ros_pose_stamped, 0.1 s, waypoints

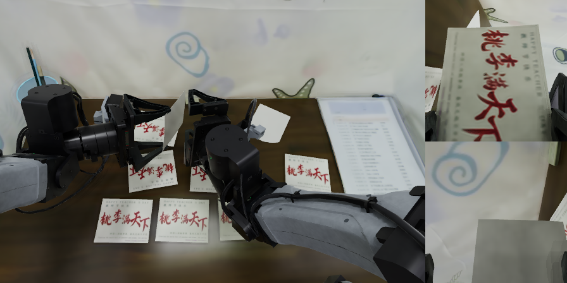R 368 -35 144, 93 29 -23, -28 11 -95, 98. L 344 28 137, 30 -92 -25, 32 -15 94, 89. Camera 62 -15 580, 48 -11 -87, -11 -99 6
right_pose: {position: {x: 0.3678, y: -0.0348, z: 0.1443}, orientation: {x: -0.586, y: 0.523, z: -0.317, w: 0.532}}
right_gripper: {position: 0.0977}
left_pose: {position: {x: 0.3439, y: 0.0278, z: 0.1366}, orientation: {x: 0.759, y: 0.225, z: 0.019, w: 0.611}}
left_gripper: {position: 0.0886}

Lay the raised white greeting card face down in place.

right_pose: {position: {x: 0.3675, y: -0.0328, z: 0.1415}, orientation: {x: -0.586, y: 0.524, z: -0.310, w: 0.534}}
right_gripper: {position: 0.0982}
left_pose: {position: {x: 0.3393, y: 0.0259, z: 0.1548}, orientation: {x: 0.752, y: 0.211, z: 0.030, w: 0.623}}
left_gripper: {position: 0.0860}
